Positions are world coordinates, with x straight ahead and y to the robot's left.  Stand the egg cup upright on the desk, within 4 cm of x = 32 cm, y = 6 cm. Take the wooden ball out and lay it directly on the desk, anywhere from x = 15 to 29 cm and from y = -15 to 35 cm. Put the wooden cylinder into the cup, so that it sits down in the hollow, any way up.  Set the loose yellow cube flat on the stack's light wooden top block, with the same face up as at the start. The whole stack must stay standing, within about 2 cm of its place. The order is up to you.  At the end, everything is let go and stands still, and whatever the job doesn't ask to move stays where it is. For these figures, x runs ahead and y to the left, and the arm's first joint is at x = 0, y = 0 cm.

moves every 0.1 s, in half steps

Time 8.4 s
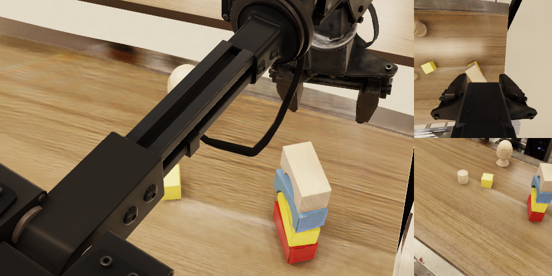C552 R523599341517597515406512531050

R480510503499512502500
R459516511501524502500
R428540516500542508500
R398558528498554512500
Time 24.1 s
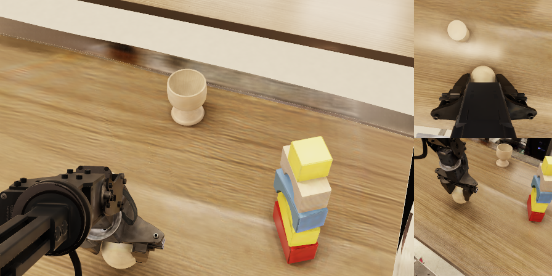C552 R474637327505596526402500517040

R495510496500496500512
R495508496498498499508
R497506497
R495506496
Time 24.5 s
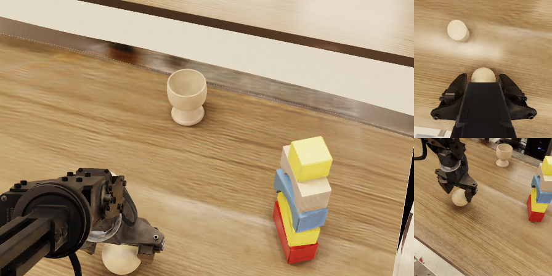C552 R474638327505596527402500517049

R495508496
R497506497
hold
hold
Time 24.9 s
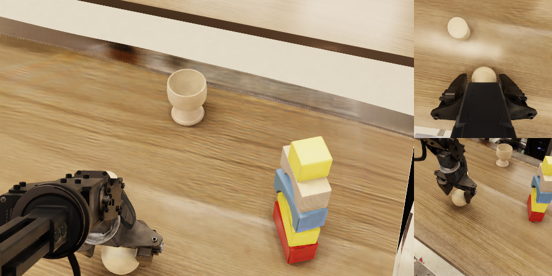C552 R474639326504597526401500516049

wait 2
R500480508502500501500
R497460516506500502500
R506446523502496501500
R514436531500492500500
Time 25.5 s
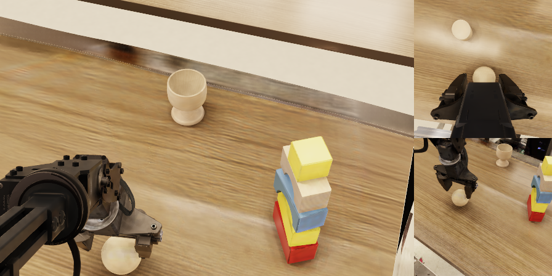C552 R473634328504597522401501512049

R523448569498486499494
R528466602492478500494
R534478623487474500488
R538492626483472501488
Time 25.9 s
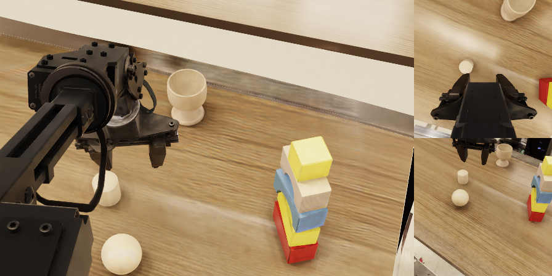C552 R477624349501598519401503490038

R537494628487470500488
R538498626487470500488
R532514603487476502492
R525530583489480501500
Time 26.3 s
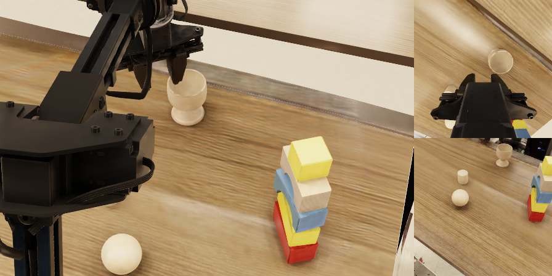C552 R483623373498599511405502468024

R520538546493488502500
R513538520498496501500
R510518507
R508504502
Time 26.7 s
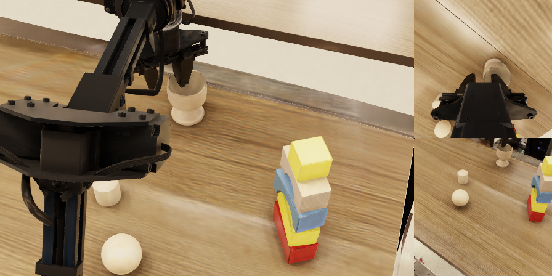C552 R484629376497600507407500464024

R508494502
R508494502
R508492502
R508494502
R506496502
R504496501
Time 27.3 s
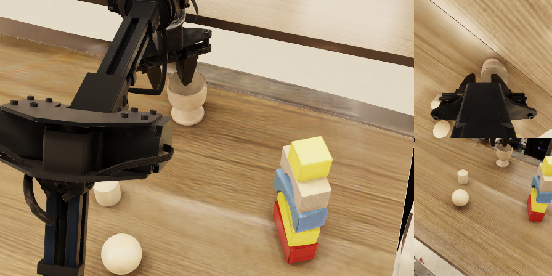C552 R485629377497600508406500465024

hold
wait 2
R499514496
R498530491498500499500
R498530493
